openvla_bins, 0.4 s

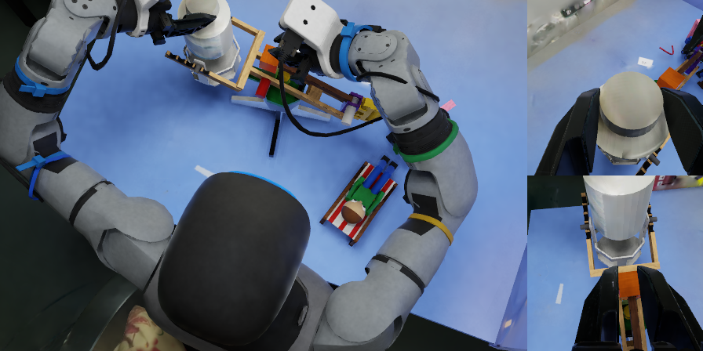R 19 -170 786, -72 -22 65, 45 -87 20, 14. L -80 -220 763, 77 -25 58, 42 89 -17, 42. Camera 1008, 0 -22 -98

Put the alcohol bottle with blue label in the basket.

128 128 128 128 128 128 42 130 130 136 130 120 130 2
